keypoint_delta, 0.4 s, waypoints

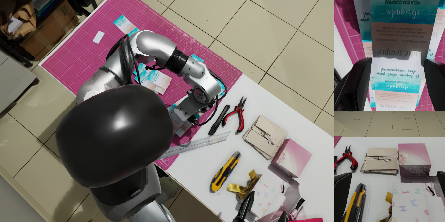R 249 580 -97, 52 28 81, 83 7 -55, 82. L 98 703 199, -5 100 5, -64 -7 77, 49. Camera 748, 0 97 24, 100 0 0

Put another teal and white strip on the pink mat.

R500500500 L468490540487501469511499517
